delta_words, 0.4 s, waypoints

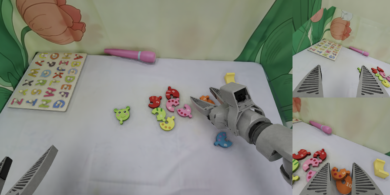R 184 517 326, -25 59 77, 91 -13 39, 68. L -279 406 96, 1 39 92, 95 -29 11, 119. Camera 562, -2 85 53, 100 3 0

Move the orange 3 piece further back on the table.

R right 2 down 22 tipnear 1 tipleft 1 open 1
